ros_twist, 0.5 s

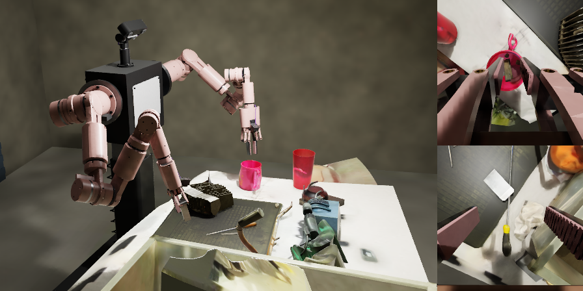R 391 -432 174, 29 3 -96, 64 -75 17, 81. L 428 196 176, 13 -13 -98, -67 -74 1, 23. Camera 940 -1614 885, -32 88 -34, 94 34 0

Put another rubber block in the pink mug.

right_twist: {linear: {x: 0.000, y: 0.000, z: 0.000}, angular: {x: 0.00, y: 0.00, z: 0.00}}
right_gripper: {position: 0.081}
left_twist: {linear: {x: 0.061, y: -0.241, z: 0.045}, angular: {x: -0.34, y: -0.30, z: -0.37}}
left_gripper: {position: 0.038}
